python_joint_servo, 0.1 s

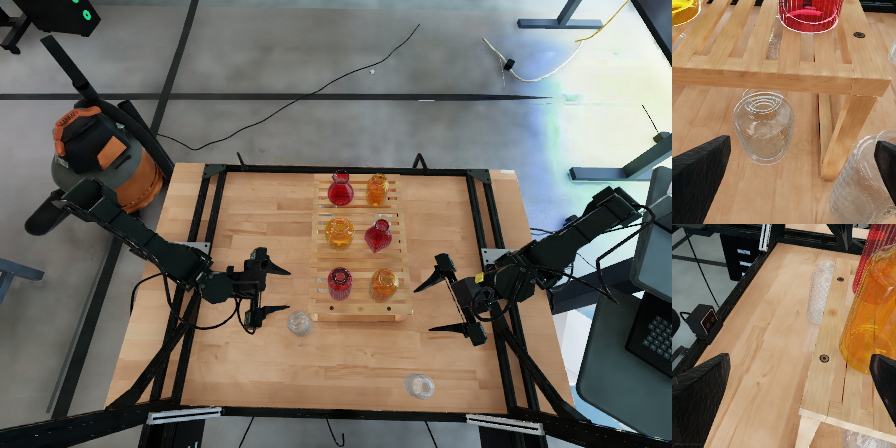R joints 34 53 46 -22 14 9, -141 -171 247, -26 85 -46, 96 30 0, 79. L joints -30 60 29 -3 -29 -18, -88 151 162, 5 -88 -48, -100 -5 1, 78. Camera -255 21 927, 42 1 -91, 2 -100 0
right.servo_j([0.587, 0.928, 0.797, -0.392, 0.236, 0.157])
right.gripper.move(0.079)
left.servo_j([-0.519, 1.043, 0.508, -0.050, -0.514, -0.322])
left.gripper.move(0.078)

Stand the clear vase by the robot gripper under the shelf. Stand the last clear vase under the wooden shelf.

left.servo_j([-0.740, 1.107, 0.516, -0.044, -0.666, -0.436])
left.gripper.move(0.079)
